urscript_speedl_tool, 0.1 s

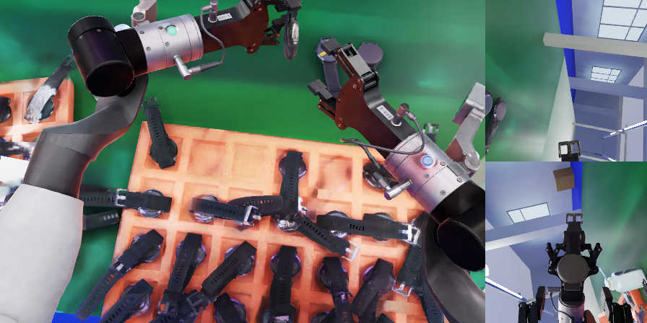R 107 537 325, -56 13 82, -10 97 -23, 63. L 64 562 431, 89 19 41, 10 -97 22, 20. Camera 769, 0 93 36, 100 0 0

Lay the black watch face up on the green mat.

speedl(in_tool([0.003, 0.004, 0.122, 0.00, 0.00, 0.00]), a=5) # right
rq_move(23) # right
speedl(in_tool([0.000, 0.000, 0.000, 0.00, 0.00, 0.00]), a=5) # left
rq_move(255) # left
